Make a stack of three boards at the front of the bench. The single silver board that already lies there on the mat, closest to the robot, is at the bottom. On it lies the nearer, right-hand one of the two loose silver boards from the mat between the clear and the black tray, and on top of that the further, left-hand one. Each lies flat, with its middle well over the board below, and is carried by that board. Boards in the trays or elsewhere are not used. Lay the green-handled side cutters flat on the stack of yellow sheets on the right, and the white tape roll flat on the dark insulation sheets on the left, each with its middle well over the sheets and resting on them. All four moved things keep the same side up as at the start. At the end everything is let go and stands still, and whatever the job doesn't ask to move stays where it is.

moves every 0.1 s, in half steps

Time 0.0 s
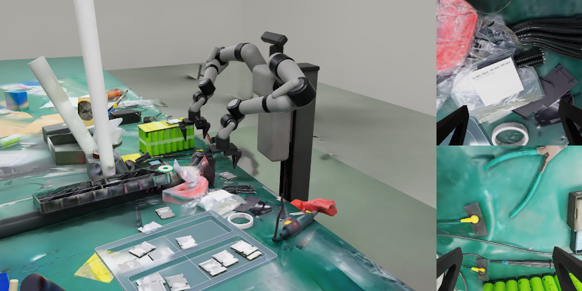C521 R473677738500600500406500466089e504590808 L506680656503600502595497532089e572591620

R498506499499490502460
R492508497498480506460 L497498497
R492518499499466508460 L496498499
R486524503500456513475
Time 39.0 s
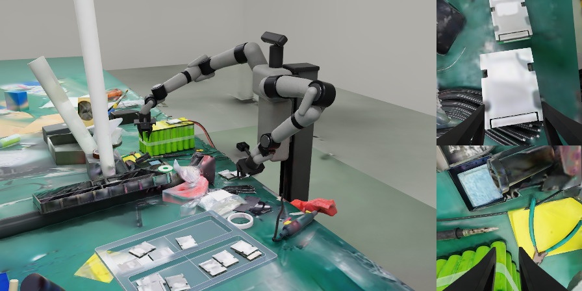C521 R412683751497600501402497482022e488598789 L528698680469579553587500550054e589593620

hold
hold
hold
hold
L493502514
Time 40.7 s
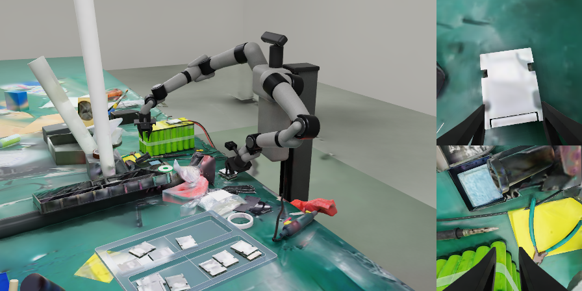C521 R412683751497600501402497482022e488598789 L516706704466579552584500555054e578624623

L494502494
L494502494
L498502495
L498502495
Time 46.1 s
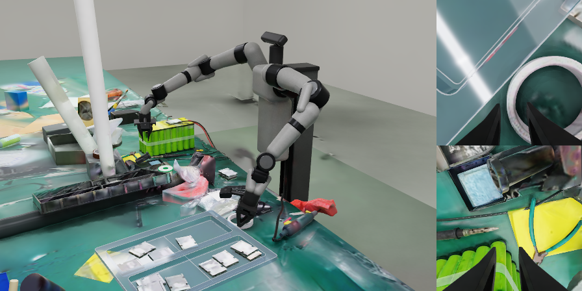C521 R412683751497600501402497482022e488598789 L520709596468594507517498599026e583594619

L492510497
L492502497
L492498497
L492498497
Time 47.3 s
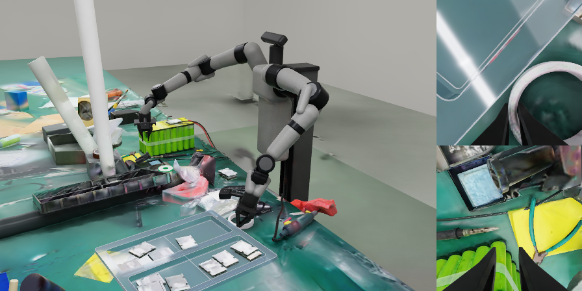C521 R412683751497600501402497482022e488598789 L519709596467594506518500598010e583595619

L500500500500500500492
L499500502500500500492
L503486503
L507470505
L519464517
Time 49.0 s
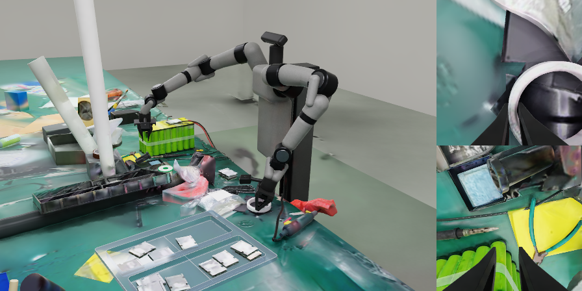C521 R412683751497600501402497482022e488598789 L538708624466594506518500598010e591585623

L503504499
hold
hold
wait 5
L500500500500500500520
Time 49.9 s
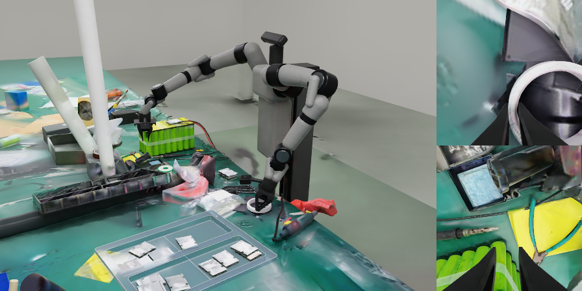C521 R412683751497600501402497482022e488598789 L538709624466594506518500598011e591585623

L500500500500500500520
L500500500500500500516
hold
hold
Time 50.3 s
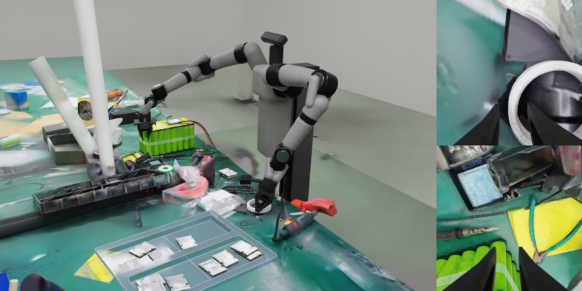C521 R412683751497600501402497482022e488598789 L538709624466594506518500598027e591584623

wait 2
L500486500
L500472500
L493450495
L487434493
L482430491
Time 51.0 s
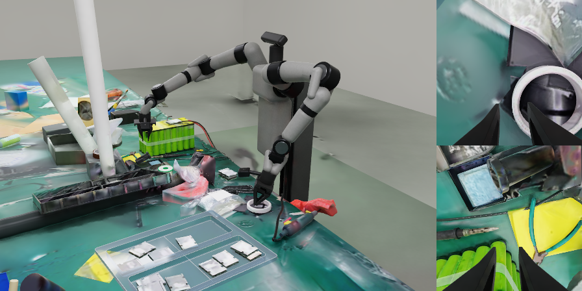C521 R412683751497600501402497482022e488598789 L536699623466594505518501598027e593578625

L478430490
L483444490
L484458490
L496480499
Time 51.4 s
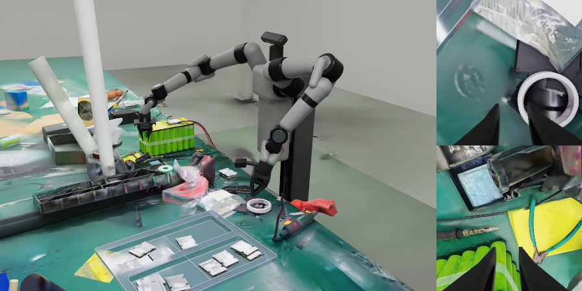C521 R412683751497600501402497482022e488598789 L533690622466594505518501598027e596573628

L499490502
L501496503
L501496503
L501496503
L501496503
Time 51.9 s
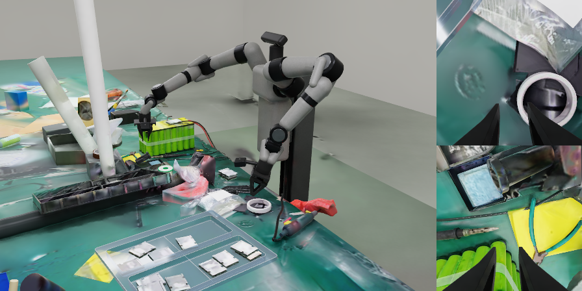C521 R412683751497600501402497482022e488598789 L533690622467594505518501598027e596572629

hold
hold
hold
hold
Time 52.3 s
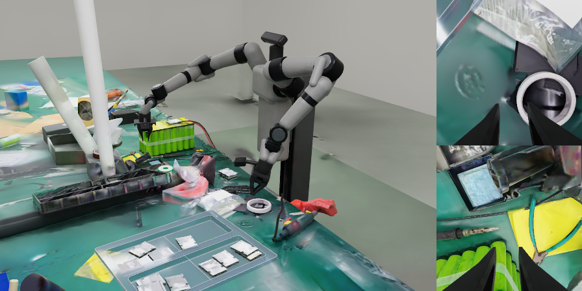C521 R412683751497600501402497482022e488598789 L533689622467594506518500598027e596572629

hold
hold
hold
hold
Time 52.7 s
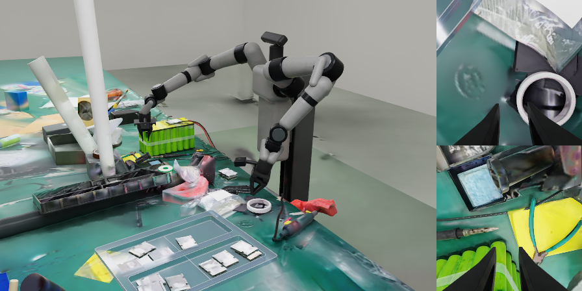C521 R412683751497600501402497482022e488598789 L533689622467594506518500598027e596572629

hold
hold
hold
hold
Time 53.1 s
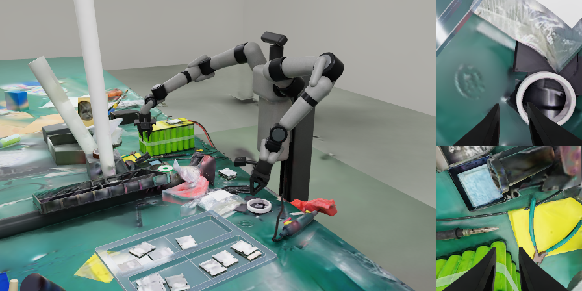C521 R412683751497600501402497482022e488598789 L533689622467594506518500598027e596572629

done
